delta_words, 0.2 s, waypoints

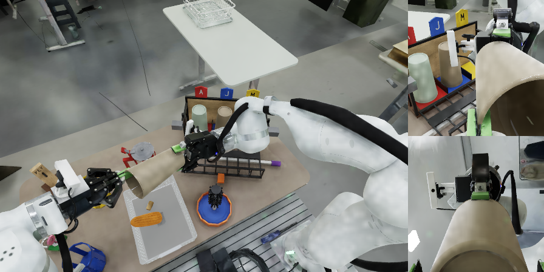R -97 587 343, -80 -26 -54, -18 96 -19, 83. L -209 555 285, 71 25 66, 68 -2 -73, 4. Camera 943, 0 80 60, 100 0 0

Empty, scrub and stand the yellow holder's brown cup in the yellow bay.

R left 3 near 1 tipaway 0 close 40 L right 0 tipaway 0 close 4
